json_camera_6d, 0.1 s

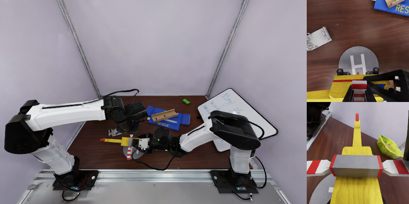R -98 229 590, -92 8 38, 7 -93 36, 44. L -116 154 570, 4 49 87, 99 8 -9, 15. Camera 651, -1 -78 -63
{"right": {"position": [-0.098, 0.229, 0.590], "rotation": [-0.379, -0.358, -0.854, 0.069, -0.931, 0.359], "gripper": 0.044}, "left": {"position": [-0.116, 0.154, 0.570], "rotation": [0.112, -0.870, 0.481, 0.993, 0.078, -0.090], "gripper": 0.015}}

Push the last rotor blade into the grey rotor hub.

{"right": {"position": [-0.098, 0.231, 0.589], "rotation": [-0.385, -0.361, -0.849, 0.068, -0.929, 0.364], "gripper": 0.000}, "left": {"position": [-0.114, 0.151, 0.573], "rotation": [0.131, -0.861, 0.492, 0.991, 0.097, -0.094], "gripper": 0.000}}
